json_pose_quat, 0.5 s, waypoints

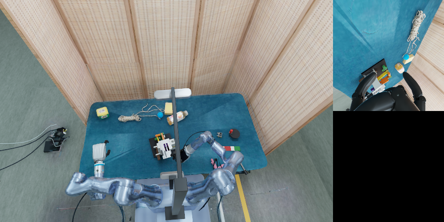R 278 -2 110, 28 96 2, 3 2 -100, 2, tips -25 101 101, -48 105 127, -52 87 95, -55 85 65, -70 83 53. L 332 409 206, 53 -50 -69, 82 7 57, 47, tips 24 96 122, 45 130 140, 38 76 82, 48 74 63, 62 70 51. Camera -181 36 1406, 54 -2 -84, -6 -100 -1
{"right": {"position": [0.278, -0.002, 0.110], "rotation": [0.707, -0.693, 0.088, -0.111], "gripper": 0.002, "thumb": [-0.025, 0.101, 0.101], "index": [-0.048, 0.105, 0.127], "middle": [-0.052, 0.087, 0.095], "ring": [-0.055, 0.085, 0.065], "little": [-0.070, 0.083, 0.053]}, "left": {"position": [0.332, 0.409, 0.206], "rotation": [0.393, 0.680, 0.618, 0.032], "gripper": 0.047, "thumb": [0.024, 0.096, 0.122], "index": [0.045, 0.130, 0.140], "middle": [0.038, 0.076, 0.082], "ring": [0.048, 0.074, 0.063], "little": [0.062, 0.070, 0.051]}}

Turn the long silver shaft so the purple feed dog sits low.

{"right": {"position": [0.287, 0.001, 0.109], "rotation": [0.707, -0.693, 0.088, -0.112], "gripper": 0.000}, "left": {"gripper": 0.053, "index": [0.045, 0.129, 0.140]}}
